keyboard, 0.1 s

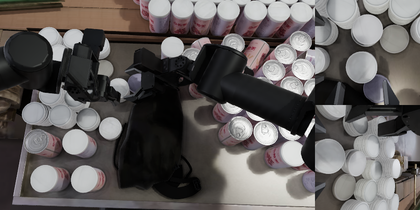R -89 738 289, -81 59 2, 2 0 100, 76. L -159 695 227, 0 100 0, 100 0 -9, 77. Camera 794, 0 96 29, 100 0 0

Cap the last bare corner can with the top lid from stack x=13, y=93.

L> f2 w2 q1
